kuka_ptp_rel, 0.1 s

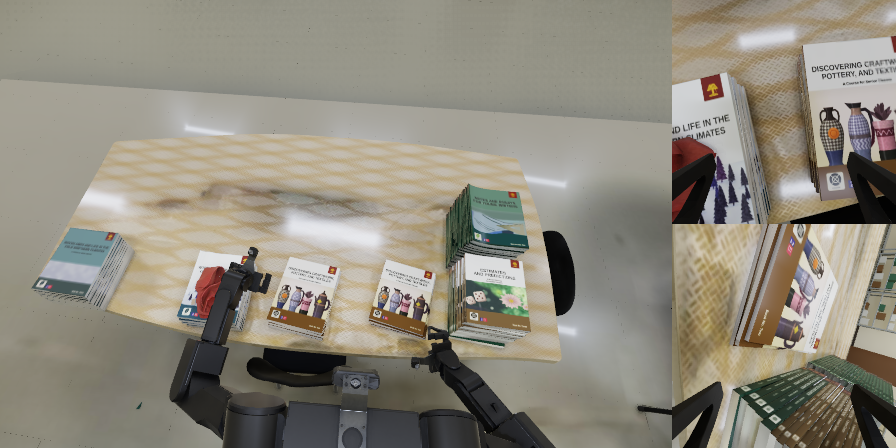R joints 4 51 29 -109 38 23 18, 363 -276 141, 77 22 -60, 57 17 80, 96. L joints 24 -38 -13 88 42 -6 -71, 509 344 235, 54 -14 -83, -26 -97 0, 99. Camera -101 42 1474, 57 3 -82, 7 -100 2

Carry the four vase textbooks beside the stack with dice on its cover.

R: PTP_REL {A1 0.09, A2 0.02, A3 -0.06, A4 -0.01, A5 0.03, A6 -0.05, A7 -0.04}
R: GRIP(95.5)
L: GRIP(99.2)
